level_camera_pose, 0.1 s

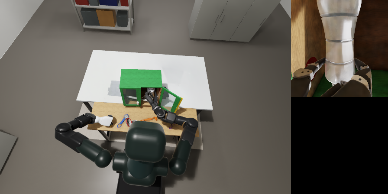R 69 1028 638, 13 2 99, -99 0 13, 55, tips 22 57 204, 18 131 202, 3 69 135, -20 76 137, -43 84 138. L -292 1259 452, 14 92 37, 93 1 -37, 31, tips 6 86 185, 10 139 181, 20 97 133, 42 104 129, 65 111 125. Camera 1277, 2 87 49, 100 -2 0
R517757409513502599401500513055t500500500i500500500m500500500r500500500l500500500 L427815363514592537593501463031t500500500i500500500m500500500r500500500l500500500

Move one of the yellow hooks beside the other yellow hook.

R517757416512501599401499512011t500499500 L427810364514591538593501463000
